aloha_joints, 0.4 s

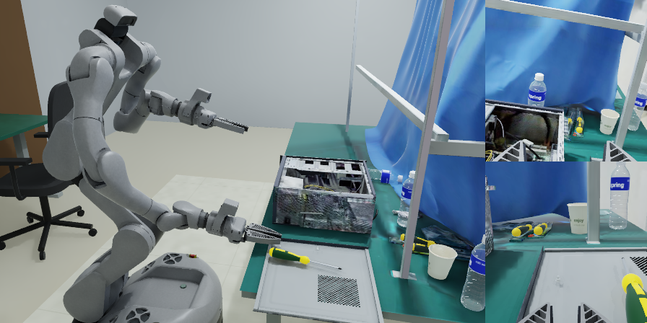R joints -39 -34 -70 -70 41 39 -44, 592 -188 38, 99 -3 -17, -3 -100 -1, 19. L joints 80 8 49 -156 1 44 44, 441 7 356, 97 -8 -25, -4 -99 16, 58. Base. Camera 664 -1263 703, -16 93 -34, 99 17 0
[1.390, 0.139, 0.856, -2.718, 0.018, 0.767, 0.763, 0.49, -0.675, -0.591, -1.225, -1.216, 0.723, 0.676, -0.770, 0.16, 0.000, 0.000, 0.000]

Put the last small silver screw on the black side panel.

[1.390, 0.139, 0.856, -2.718, 0.018, 0.767, 0.763, 0.50, -0.678, -0.774, -1.225, -1.580, 0.788, 0.462, -0.869, 0.17, 0.000, 0.000, 0.000]
